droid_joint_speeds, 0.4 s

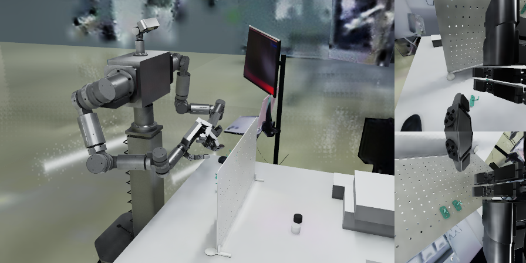R joints 116 -76 -111 -72 -47 -65 25, 389 -85 307, 82 17 -55, -46 -39 -80, 35, tips -108 -49 144, -115 -85 144, -93 -103 144, -51 -80 42, -35 -101 42. L joints -80 -81 -117 89 -80 -112 -25, 320 277 185, 69 15 -71, 42 -88 22, 38, tips -108 57 141, -113 94 141, -92 113 144, -46 83 41, -29 104 40. Camera 898 -1679 1015, -32 88 -34, 94 34 0

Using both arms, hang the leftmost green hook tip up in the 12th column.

[-0.11, -0.07, 0.12, 0.03, 0.02, -0.02, 0.09, 0.79, 0.000, 0.000, 0.000, 0.000, 0.000, 0.000, 0.000, 0.000, 0.000, 0.000, 0.000, 0.000, 0.000, 0.000, 0.000, -0.01, -0.10, 0.08, -0.12, 0.13, 0.15, -0.01, 0.78, 0.000, 0.000, 0.000, 0.000, 0.000, 0.000, 0.000, 0.000, 0.000, 0.000, 0.000, 0.000, 0.000, 0.000, 0.000]
